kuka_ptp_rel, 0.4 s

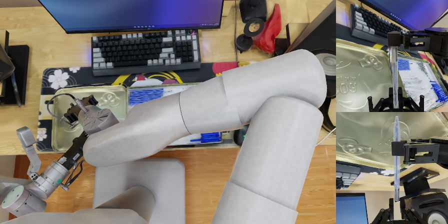R joints 92 23 -114 -121 -61 -2 44, 341 92 148, 43 55 -72, -67 73 16, 12. L joints -47 58 125 -127 -74 -53 34, 277 57 77, 77 -54 -33, -24 -73 65, 8. Camera 164 -166 768, 23 0 -97, -2 -100 -1

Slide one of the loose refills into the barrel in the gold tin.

R: PTP_REL {A1 1.41, A2 -0.37, A3 1.95, A4 1.06, A5 2.36, A6 -1.95, A7 -0.30}
R: GRIP(12.3)
L: GRIP(0.0)
